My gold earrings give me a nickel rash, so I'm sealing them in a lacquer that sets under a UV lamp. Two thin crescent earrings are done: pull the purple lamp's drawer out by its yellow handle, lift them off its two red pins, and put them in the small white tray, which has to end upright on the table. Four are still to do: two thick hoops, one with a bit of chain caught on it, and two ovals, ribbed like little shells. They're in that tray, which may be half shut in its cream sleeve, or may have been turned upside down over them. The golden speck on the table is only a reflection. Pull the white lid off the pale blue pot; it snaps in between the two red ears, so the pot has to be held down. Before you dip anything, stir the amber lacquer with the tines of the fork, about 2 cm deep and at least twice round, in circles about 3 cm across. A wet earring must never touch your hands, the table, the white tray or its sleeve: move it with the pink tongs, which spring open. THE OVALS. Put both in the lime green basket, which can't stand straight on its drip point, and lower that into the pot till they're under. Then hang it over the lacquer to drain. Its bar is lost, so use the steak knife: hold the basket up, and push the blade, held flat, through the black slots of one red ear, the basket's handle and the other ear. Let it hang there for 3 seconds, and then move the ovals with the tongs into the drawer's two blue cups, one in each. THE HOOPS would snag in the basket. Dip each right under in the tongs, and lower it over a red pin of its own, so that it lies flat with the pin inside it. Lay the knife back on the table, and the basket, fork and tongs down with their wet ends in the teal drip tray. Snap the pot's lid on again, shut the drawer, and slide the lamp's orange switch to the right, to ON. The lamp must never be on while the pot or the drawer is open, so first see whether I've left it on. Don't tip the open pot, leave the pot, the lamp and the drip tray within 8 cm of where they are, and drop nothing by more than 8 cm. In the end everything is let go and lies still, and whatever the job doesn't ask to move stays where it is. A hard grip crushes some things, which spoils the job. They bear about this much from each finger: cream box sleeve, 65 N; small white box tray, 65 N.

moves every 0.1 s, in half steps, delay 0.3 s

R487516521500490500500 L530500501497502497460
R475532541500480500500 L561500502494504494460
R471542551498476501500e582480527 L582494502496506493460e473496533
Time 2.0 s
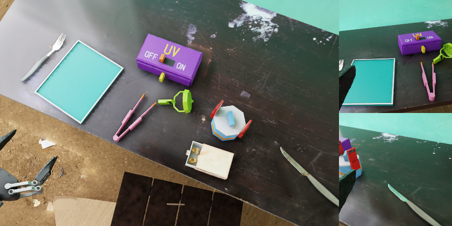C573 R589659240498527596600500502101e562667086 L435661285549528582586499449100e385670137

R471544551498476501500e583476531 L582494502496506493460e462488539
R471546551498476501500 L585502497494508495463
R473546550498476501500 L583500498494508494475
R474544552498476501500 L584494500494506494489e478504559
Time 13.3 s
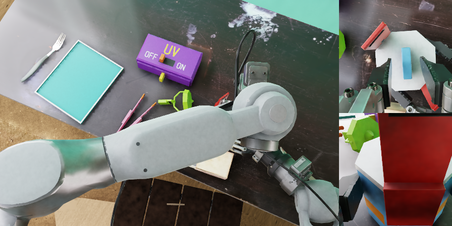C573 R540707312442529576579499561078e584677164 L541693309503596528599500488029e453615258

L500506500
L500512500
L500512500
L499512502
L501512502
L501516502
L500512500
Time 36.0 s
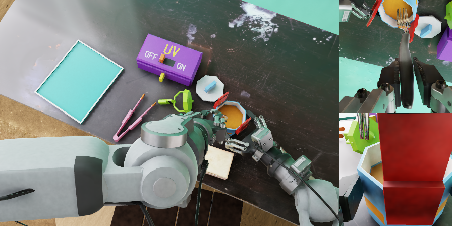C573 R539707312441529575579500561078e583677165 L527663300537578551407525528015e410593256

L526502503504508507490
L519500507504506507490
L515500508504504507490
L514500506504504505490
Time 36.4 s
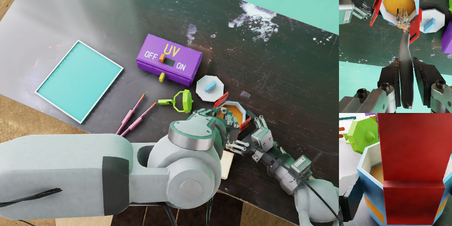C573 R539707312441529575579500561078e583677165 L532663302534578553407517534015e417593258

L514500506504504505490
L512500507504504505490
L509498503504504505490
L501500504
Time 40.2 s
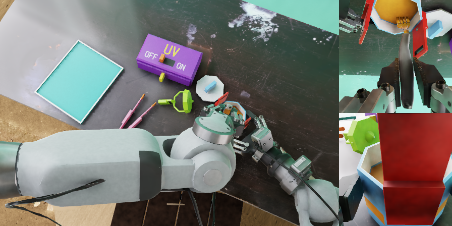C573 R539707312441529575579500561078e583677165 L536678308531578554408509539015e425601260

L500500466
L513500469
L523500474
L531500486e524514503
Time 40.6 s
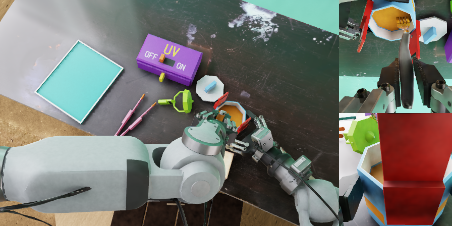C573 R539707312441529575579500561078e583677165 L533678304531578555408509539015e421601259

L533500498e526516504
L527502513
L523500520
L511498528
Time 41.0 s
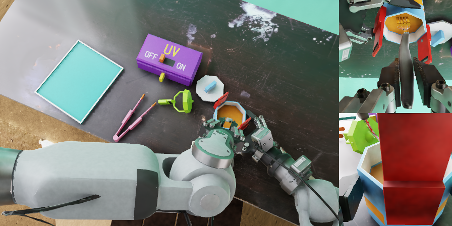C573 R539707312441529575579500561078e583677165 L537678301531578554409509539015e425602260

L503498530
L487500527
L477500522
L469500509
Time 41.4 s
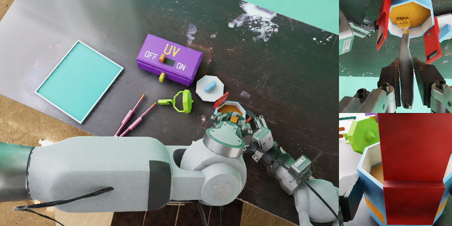C573 R539707312441529575579500561078e583677165 L540678305531578554409509540015e428603260

L468502497
L476500482
L480500477
L493500469e485510498
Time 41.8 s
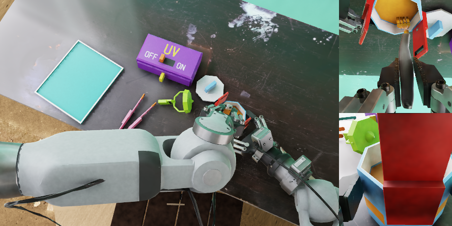C573 R539707312441529575579500561078e583677165 L536678308531578554408509539015e424603260

L500500466e494512500
L518484484
L529466506
L525442513
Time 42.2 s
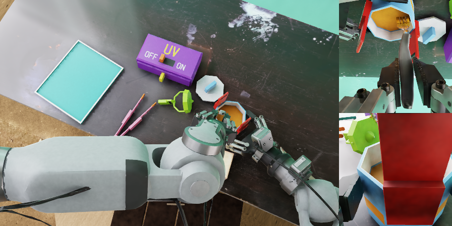C573 R539707312441529575579500561078e583677165 L533678304531578555408509539015e421603260

L511430509
L505452503
L504480501
hold
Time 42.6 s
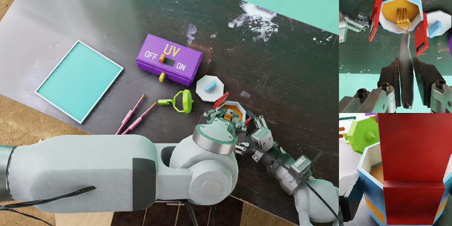C573 R539707312441529575579500561078e583677165 L536671304531578554408509539015e424602260

hold
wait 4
R500500500500500500524 L490474501498498494490
R500500500500500500524 L480444504495494491490
R500500500500500500520 L456444513492484481490
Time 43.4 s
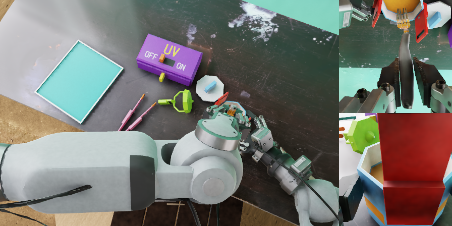C573 R539707312441529575579500561078e583677165 L537667304531578554409510539015e423599259

R500500500500500500507 L443460517488478474490
R518492478 L432482517485476471490
R537482455 L437484513485476471490
R529486464 L462492505490486482490
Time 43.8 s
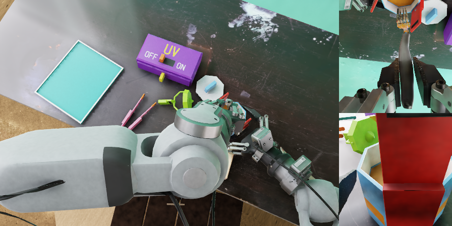C573 R539707312441529575579500561100e583677165 L533659305534578553408517534015e418598259

R522482464 L462494507490488482490
R525478453 L452496508487482477490
R529484464 L456498513491484484490
R507488462496490493487 L462502507490486482490
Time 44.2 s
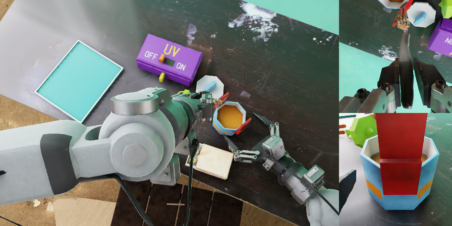C573 R545705306442529576579500561101e588676158 L521657308540576551409537516015e401602254

R491488450492480488487 L454506508488480474490
R490488455490474482490 L431514519486474473490e428544457
R475492466488472481500 L436520511484476474490e434544453
R468494470488472481500 L439524512483476472490
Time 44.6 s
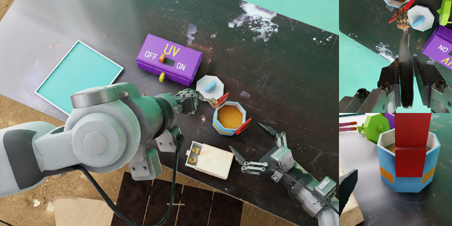C573 R548703297439533572576500564095e592673153 L512657310545574550414551502015e391606249

R472494469488472481500 L437526513485476471490
R474496468488472481500 L435530513486476473490
R474496470488472481500 L437532513484476474490
R475502472488472481500 L437532513483476472490
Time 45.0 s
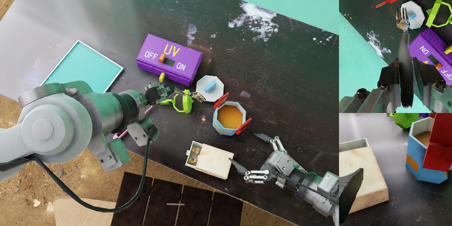C573 R545702289432548556563497578088e598666157 L500661313551570550427566481015e378613240

R477506473488474481500 L436532515484474474490
R477514473488474481500 L432534517484474474490
R473516473486472481500 L436532515486474473490
R483510486493484490500 L430536517484474474490e466514450
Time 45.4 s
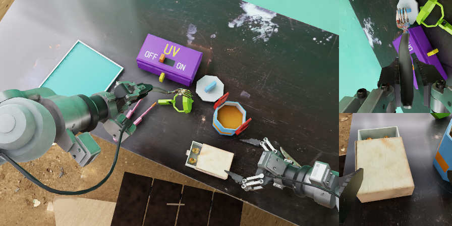C573 R540703282431561537546498589088e601660165 L488667315556565550446576462015e368616230

R494500500 L434534516484476474490e471512452
Re511484501 L432534518484474474490
Re513480502 L432534517484474474490
L431534515484476474490
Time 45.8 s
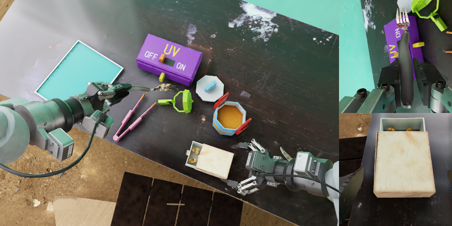C573 R536705278433570523533500595088e602656172 L476673318560560553470579446015e361618220

L430536517484474476490
L430536517484474476490
L433538512484476476490
Re511482503 L429538515484474476490
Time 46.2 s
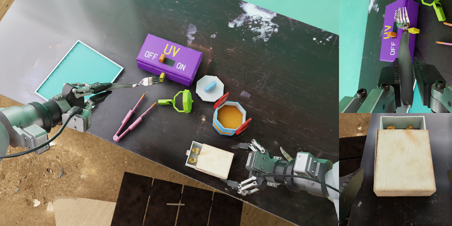C573 R536705278433570523533500595088e603654172 L464679321562554557496575434015e357618213

Re511480503 L429538515484474474490
L431538515484476474490
L429540515484474476490
L429538515484474476490
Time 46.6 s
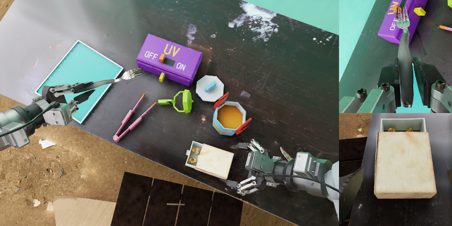C573 R536705278433570523533500595088e604653173 L453685324562548562523565427015e355617208

L431538513484476476490
L429538513484476476490
L429538513484474476490
Re509484503 L429538513484474476490
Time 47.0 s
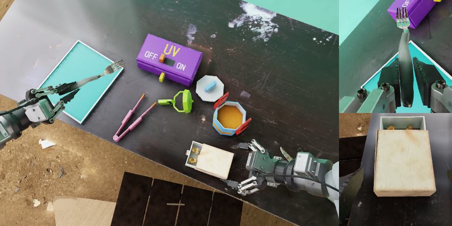C573 R536705278433570523533500595088e604652173 L441691327560543567547549426015e354617206

Re509484503 L431536513484476476490
L433538514484476474490e500518494
L439536512484478476490e500522494
L461522508490486486490
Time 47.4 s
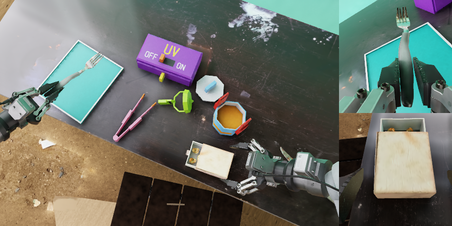C573 R536705278433570523533500595088e605651173 L428697330556540573567529432015e354618205

L469520507493490490490
L475520508494490487490
L471526507495490489490
L476522503493492492490
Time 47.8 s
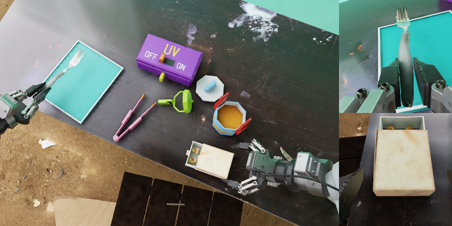C573 R536705278433570523533500595088e605650173 L418703332552539576579513440015e354621205

Re507488502 L485516500496494495490
Re507486502 L494514500
L500516500
L498518501
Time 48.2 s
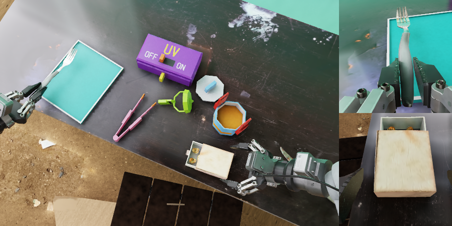C573 R536705278433570523533500595088e605650173 L413707333550538578583504444015e354623205

L498516499
L498518499
L499518498
L499512498498500501516
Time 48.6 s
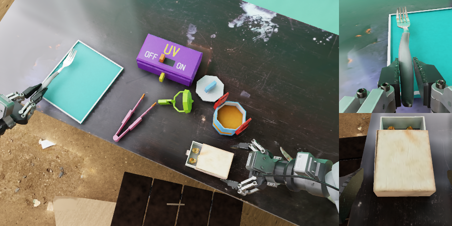C573 R536705278433570523533500595088e606649173 L413709333550538578584503445015e355624206

L499504498498500501516
L498500501500500500514
L498498501500500500505
hold
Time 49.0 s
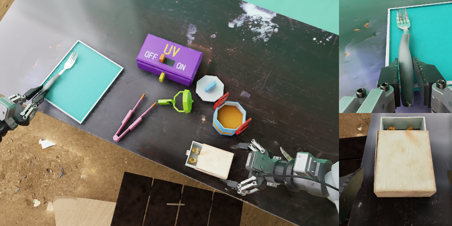C573 R536705278433570523533500595088e606649173 L413712333550538578584503445020e355626207

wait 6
L513476494501504502500
L524450491499508504500
L547456484500516506540
L566478476498522507540
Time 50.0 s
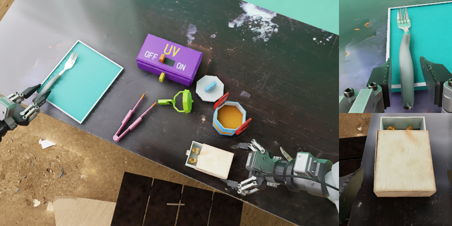C573 R536705278433570523533500595088e606648173 L413712332550539577583503445029e355625206

L574498469496524507540
L545496484499514504524
L545496484499514504512
L559502474496520507500
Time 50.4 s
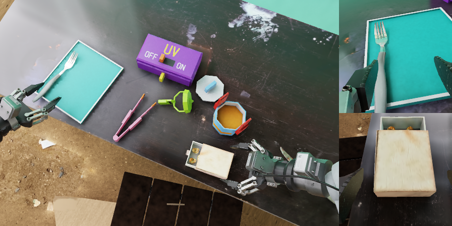C573 R536705278433570523533500595088e606648173 L422706328556543570576506435064e354621205

L577498470496524507500
L550494485499514504500
L548494485499514504500
L558500476496518507500
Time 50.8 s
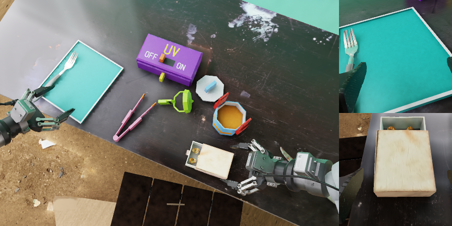C573 R536705278433570523533500595088e606648173 L432707323562548562567508426081e354621206

L577496470498524507500
L551494482499514504500e506520505
L547496484499514504500e508522506
L559498476498520507500
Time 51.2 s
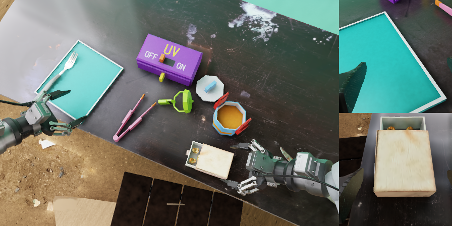C573 R536705278433570523533500595088e606648173 L443707319567552553557510418081e355623208

L575498471496524507500
L548492485499514502500
L546494486499514504500
L558500476498518507500
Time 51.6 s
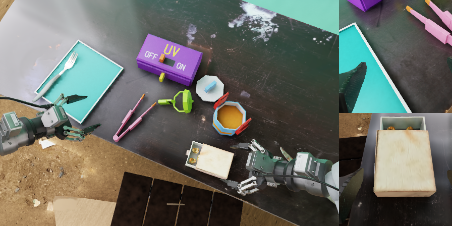C573 R536705278433570523533500595088e606648173 L453707314570557543546511412081e357626210

L577494470498524507500
L549498481497516505500
L547496484497514505500
L556502477496518507500
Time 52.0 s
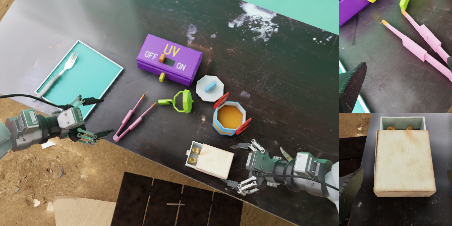C573 R536705278433570523533500595088e606648173 L464706309572561533534511407081e360629214

L575498471498524507500e533534534
L547498484499514504500e522524518
L544496487499512504500
L554502477496518507500
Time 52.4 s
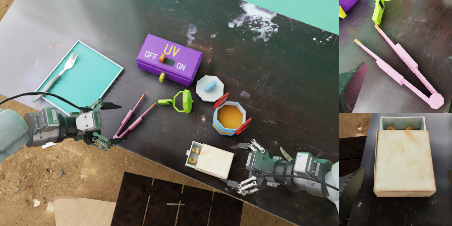C573 R536705278433570523533500595088e606648173 L474706304573565522521510403081e364632219

L577496470496524507500
L545498484499514504500
L543498485499514504500
L554504477497520509500
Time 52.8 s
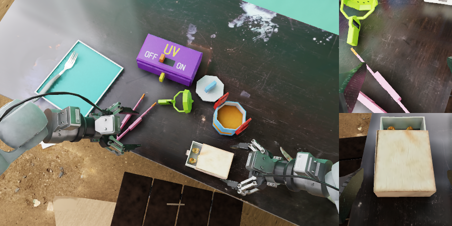C573 R536705278433570523533500595088e606648173 L485706300571569512509508401081e370636225

L575498471496524507500
L546498486499514504500e535516527
L540502486500512506500e537514524
L554502479496518507500
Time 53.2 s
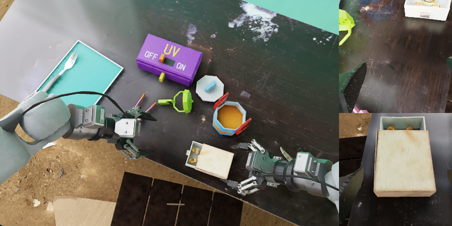C573 R536705278433570523533500595088e606648173 L495706295569572501495506400081e377638232

L571496472496522507500
L544500487499514504500
L533502490499510504500
L530504489498510507500
